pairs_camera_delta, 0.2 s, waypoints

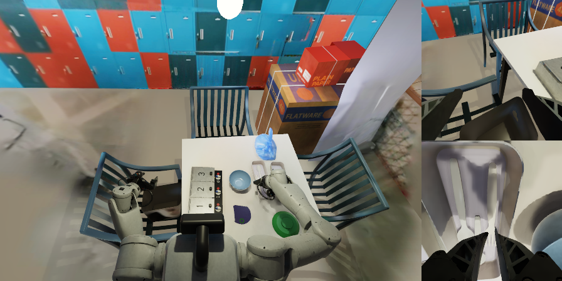R 306 261 1306, -12 24 96, -99 1 -13, 15. L -334 193 1170, 21 -24 95, 96 22 -15, 82. Camera 1219, 2 -62 -78

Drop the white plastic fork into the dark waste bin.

R: position x=-2 y=+4 z=+11 rotation rx=-0.2 ry=-0.1 rz=+0.2 grip=-1
